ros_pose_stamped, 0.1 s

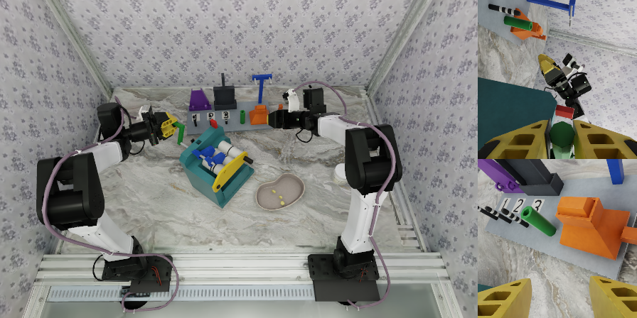R 497 -126 101, 49 67 -56, 45 -74 -49, 40. L 408 208 196, 44 -89 -15, 27 -3 96, 15. Camera -112 -3 855, 50 1 -86, 0 -100 -1
right_pose: {position: {x: 0.4973, y: -0.1262, z: 0.1005}, orientation: {x: -0.873, y: -0.134, z: -0.329, w: 0.334}}
right_gripper: {position: 0.0400}
left_pose: {position: {x: 0.4082, y: 0.2078, z: 0.1964}, orientation: {x: 0.714, y: 0.257, z: 0.072, w: 0.647}}
left_gripper: {position: 0.0146}

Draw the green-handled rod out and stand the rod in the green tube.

right_pose: {position: {x: 0.4971, y: -0.1260, z: 0.1005}, orientation: {x: -0.873, y: -0.134, z: -0.329, w: 0.334}}
right_gripper: {position: 0.0404}
left_pose: {position: {x: 0.4177, y: 0.2208, z: 0.1996}, orientation: {x: 0.713, y: 0.263, z: 0.102, w: 0.641}}
left_gripper: {position: 0.0000}
